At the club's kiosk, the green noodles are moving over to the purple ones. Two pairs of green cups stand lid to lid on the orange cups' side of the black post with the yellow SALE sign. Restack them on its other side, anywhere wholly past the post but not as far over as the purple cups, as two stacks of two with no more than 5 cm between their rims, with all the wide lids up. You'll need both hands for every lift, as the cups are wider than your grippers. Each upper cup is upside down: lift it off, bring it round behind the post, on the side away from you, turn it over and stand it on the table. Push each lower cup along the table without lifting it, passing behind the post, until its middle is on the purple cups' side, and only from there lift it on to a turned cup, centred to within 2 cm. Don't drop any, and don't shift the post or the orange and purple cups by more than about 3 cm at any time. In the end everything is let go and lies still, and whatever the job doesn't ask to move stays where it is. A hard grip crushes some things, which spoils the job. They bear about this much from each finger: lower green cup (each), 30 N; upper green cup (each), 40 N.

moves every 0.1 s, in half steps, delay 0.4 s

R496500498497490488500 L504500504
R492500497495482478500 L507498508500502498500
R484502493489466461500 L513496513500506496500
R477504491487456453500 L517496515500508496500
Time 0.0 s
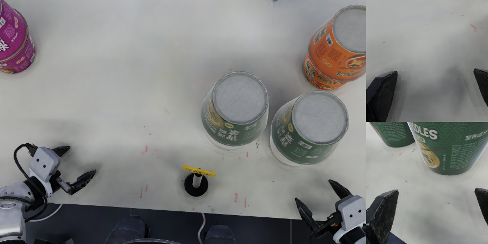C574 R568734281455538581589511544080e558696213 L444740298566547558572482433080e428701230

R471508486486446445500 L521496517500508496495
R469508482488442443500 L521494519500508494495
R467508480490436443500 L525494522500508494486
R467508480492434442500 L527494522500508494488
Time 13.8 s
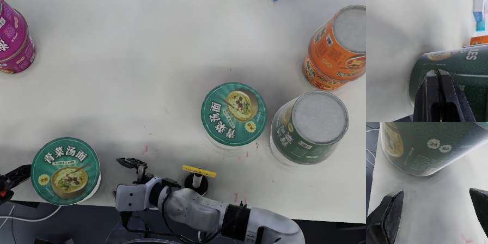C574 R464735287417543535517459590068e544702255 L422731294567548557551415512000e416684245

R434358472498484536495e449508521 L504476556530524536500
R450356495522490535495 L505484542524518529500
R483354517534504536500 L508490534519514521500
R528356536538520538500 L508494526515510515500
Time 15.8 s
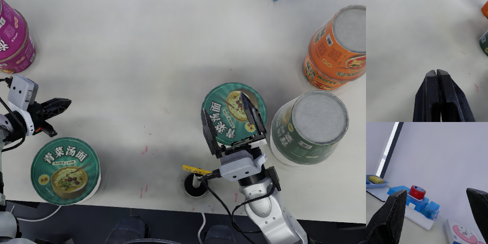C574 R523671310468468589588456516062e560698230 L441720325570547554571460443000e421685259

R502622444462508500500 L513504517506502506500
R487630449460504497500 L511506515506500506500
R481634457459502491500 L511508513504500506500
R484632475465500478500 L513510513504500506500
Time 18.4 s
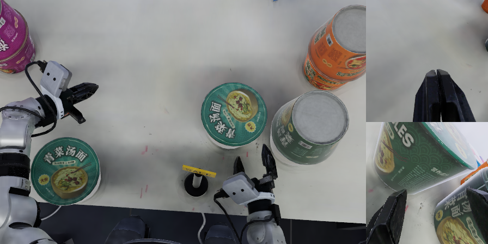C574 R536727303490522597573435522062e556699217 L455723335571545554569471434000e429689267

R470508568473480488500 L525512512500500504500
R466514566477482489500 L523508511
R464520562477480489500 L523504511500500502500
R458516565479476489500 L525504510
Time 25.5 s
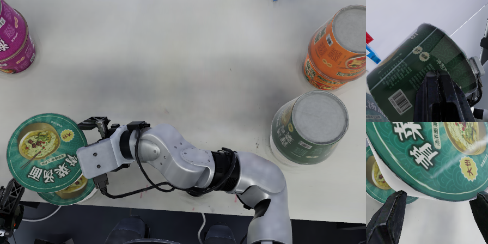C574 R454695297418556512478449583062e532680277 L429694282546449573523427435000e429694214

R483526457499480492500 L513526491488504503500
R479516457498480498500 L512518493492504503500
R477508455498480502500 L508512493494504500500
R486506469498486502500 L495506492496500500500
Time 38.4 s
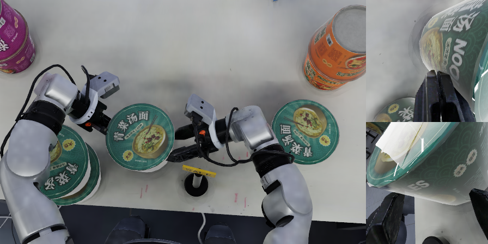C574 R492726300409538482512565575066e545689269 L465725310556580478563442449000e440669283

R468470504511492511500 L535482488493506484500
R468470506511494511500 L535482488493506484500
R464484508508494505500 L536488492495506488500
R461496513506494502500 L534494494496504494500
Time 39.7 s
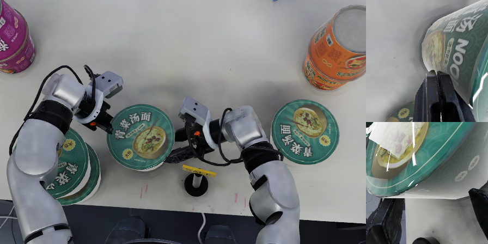C574 R491733301413546481517564575066e540689271 L465730313548586484570451448000e443670284

R502492504 L490494503500498500500
R510498495500492494500 L486500503498494504500
R519504489499486490500 L482508503499492508500
R527500480495480486500 L472504504497486508500
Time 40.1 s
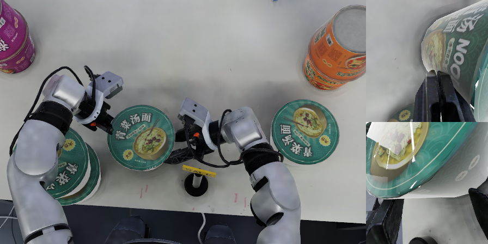C574 R492734301414548482519563576066e540689270 L465731313549586484570451448000e443671283

R533490480493478486500 L462500500495482508500
R528476498510480495500 L467492514504488506500
R521468515526482504500 L472490528512496505500
R536448534551486515500 L483480551528508504500
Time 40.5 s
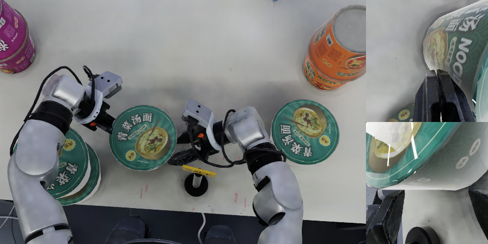C574 R496736299417552477519564575066e542688270 L464731313548586485572451450000e443671283

R553430545564486522500 L486470569540516503500
R581416547570492522500e578468467 L493468571544520501500
R591412540569496520500e572464463 L496470566544520499500
R608424525559508514494 L503474554538516496500
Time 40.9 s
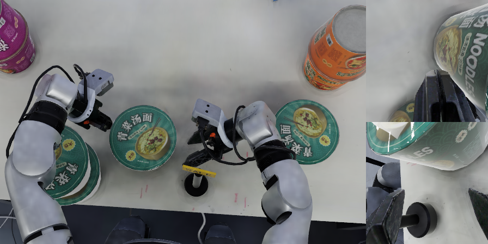C574 R503733300420555476514556582066e547686269 L460730316546588491574456450000e442670283

R607438515553514511494 L509474544534514494500
R617440513548520503494 L516478533528512492500
R623440510548522497500 L520482523521510491500
R626448498541524487500 L523484517517506487500
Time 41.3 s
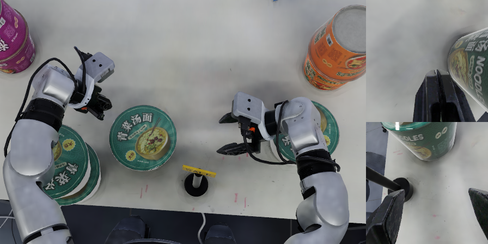C574 R523722307417556497513524596064e560681262 L461726327547588507567469432000e441669283

R629456488537524484500 L525482510513502485500
R631464480531526476500 L528482506509498483500
R631468476530526472500 L532482504505496482500
R630484468526530468500 L532486504503494480500
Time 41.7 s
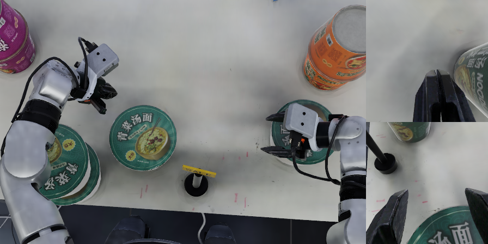C574 R544717306420557519525504597059e568678253 L464723331551585515561476424000e440669283

R626498464524530466500 L532486504499490480500
R579540479525532482500 L534486506497488482500
R538572496528532498500 L536486506495486484500
R496574506525526510500 L528492504493488488500
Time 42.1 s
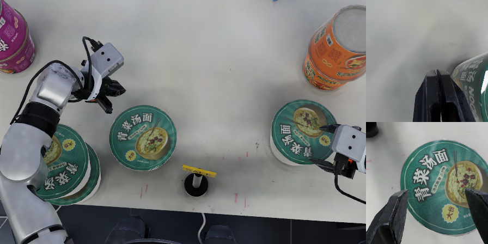C574 R571714299438567540540483590059e573674243 L469721332559578519558475423000e438669282

R487556511521520511500 L522494505493488490500
R493524508512510505500 L512496503496492494500
R495510508508504503500 L502496504498494496500
R504498504
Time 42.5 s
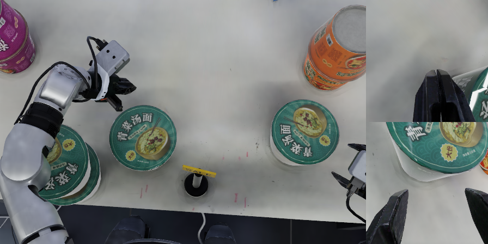C574 R579726295449564558555472579059e573677238 L475720333564574522561469427000e439670282

R500496504
R500496504
R500496504
R500496504
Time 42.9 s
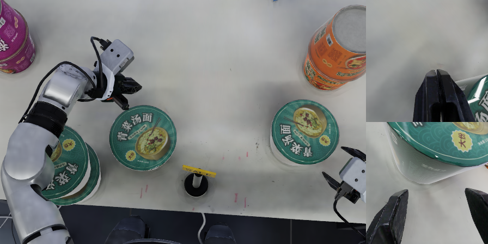C574 R579729296451560563559470575059e571682237 L477720333564573522562467429000e440671282

R500496504
hold
hold
hold
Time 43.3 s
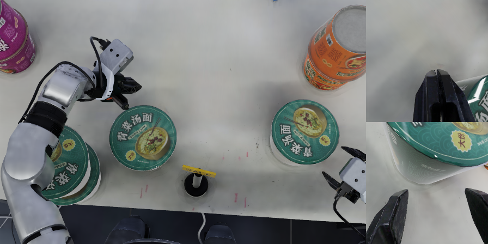C574 R579729296451560564559469574059e571682238 L477720333565573522562466430000e440671282

hold
R489490511503500508500 L508494503496496500500
R479480521505498516500 L518488507490492501500
R460480537507494518500 L519486511492492505500
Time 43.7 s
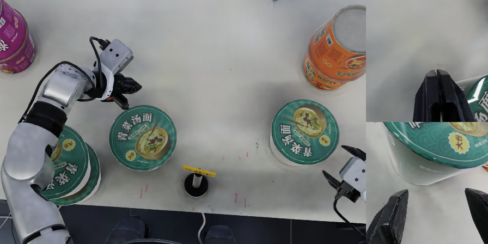C574 R579729296451559564559469574059e571682238 L477720333565572522562466430000e441670283

R449488543507490514500 L513486511496494506500
R441498546505488510500 L505494510501496508500
R431504549505484508500 L505498508501500510500
R429508545500482504500 L505504508503502510500
R431510543498482502500 L500508506503502512500
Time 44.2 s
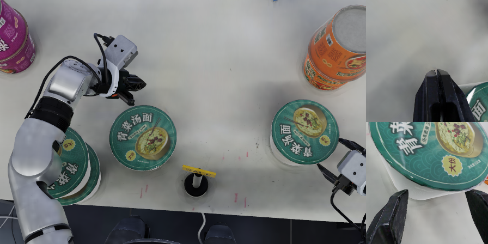C574 R573726302445552565560471574059e570684241 L479718334563574522566464434000e444669284

R431510543498484500500 L496510506505504512500
R427510543498484500500 L498508506505506514500
R428508541496484496500 L499506508507506514500
R422506541496482494500 L499506508507508514500
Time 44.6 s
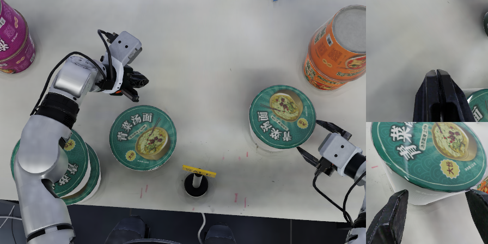C574 R562725311437547562554470579059e567685246 L480718335561576522567465435000e446669285

R422508539493480492500 L497506508509508511500
R422508537493480490500 L496506506509508511500
R422508535491482487500 L494504506509508511500
R424510533491482483500 L492506507509510511500
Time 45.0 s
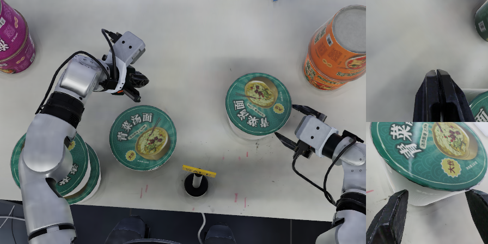C574 R550725319432547556548471583059e564686253 L480719336557579523567470432000e448669285

R420508533491482481500 L493506508511510511500
R418508531492480476500 L499504508511510509500
R430508527492482472500 L498512502507510508500
R431506524492484470500 L494522496505508508500
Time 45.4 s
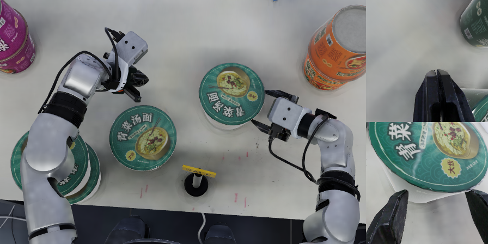C574 R537726326429553547538471588059e559685261 L480720337555580523566476429000e448669285

R447506517494486472500 L499530490502508506500
R459508513496488474500 L501534488500508506500
R474504508499492484500 L503522492500508504500
R486502505499496492500 L502512498502506504500
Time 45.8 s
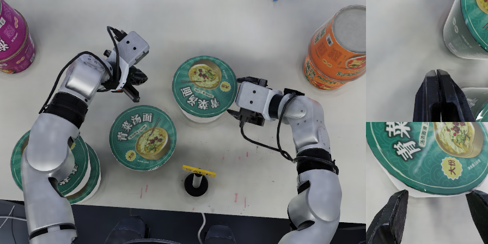C574 R524726332432563538525471592059e553683268 L480721337554580524563480425000e448669285

R494498502 L496506500
R494496502 L496508498
R492494503502496496500 L496508498
R494494502504496496500 L496506498
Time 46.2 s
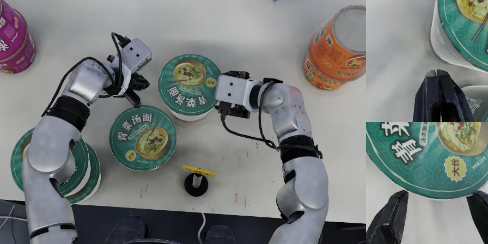C574 R519727333437570534519471594059e549681271 L481724336555581523561480423000e448671285

R494496502 L496504500
R496496502
hold
hold
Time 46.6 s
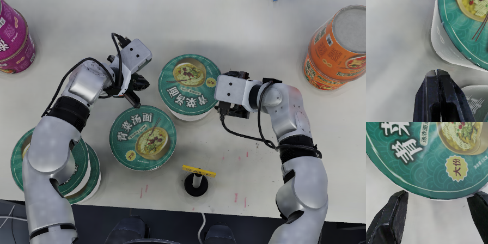C574 R519727333438571534518471594059e549681271 L480725336554581523561481423000e448671285

hold
hold
R502498496492500499500 L518498497500506502500
R507498492486502499500 L536496494500514506500
